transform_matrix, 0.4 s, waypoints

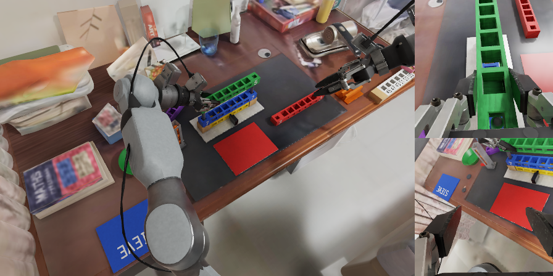R 508 -124 313, 33 70 -63, 54 -69 -48, 73. L 722 47 134, 10 -76 -64, -99 -13 0, 32. Camera 231 308 814, 47 -22 -86, -44 -90 -1
right matrix: 0.772 0.544 0.330 0.508 0.186 -0.689 0.700 -0.124 0.608 -0.479 -0.633 0.313; gripper: 0.073
left matrix: 0.086 -0.991 0.102 0.722 -0.632 -0.134 -0.763 0.047 0.770 0.001 -0.638 0.134; gripper: 0.032

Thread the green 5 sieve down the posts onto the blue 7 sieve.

right matrix: 0.771 0.546 0.328 0.508 0.189 -0.687 0.701 -0.124 0.609 -0.479 -0.633 0.313
left matrix: 0.097 -0.990 0.106 0.721 -0.638 -0.143 -0.757 0.046 0.764 0.006 -0.645 0.104; gripper: 0.000
